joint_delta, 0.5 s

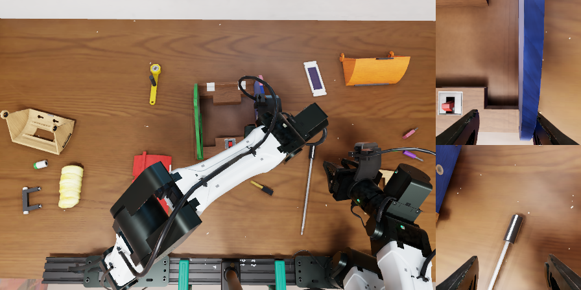R joints -20 48 16 -15 -31 -12, 248 -251 95, 74 26 -61, 16 -96 -21, 48. L joints -55 118 94 -53 -24 -54, 322 -68 101, 46 8 -88, 6 -100 -6, 38. Camera 63 34 786, 32 0 -95, 1 -100 0

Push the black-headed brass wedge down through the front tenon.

R578473493449489389499 L544438571399522554499
